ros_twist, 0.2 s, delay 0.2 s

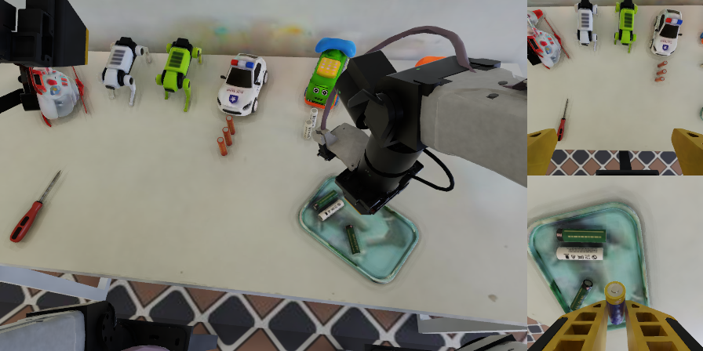R 247 -125 70, 3 -4 -100, 69 -72 5, 13. L 276 274 312, 45 -1 -89, 1 -100 2, 94. Camera 36 -1 545, 44 7 -89, 9 -100 -4

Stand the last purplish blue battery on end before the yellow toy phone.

right_twist: {linear: {x: 0.099, y: -0.120, z: -0.003}, angular: {x: 0.66, y: -0.90, z: -0.46}}
right_gripper: {position: 0.000}
left_twist: {linear: {x: 0.000, y: 0.000, z: 0.000}, angular: {x: 0.00, y: 0.00, z: 0.00}}
left_gripper: {position: 0.094}
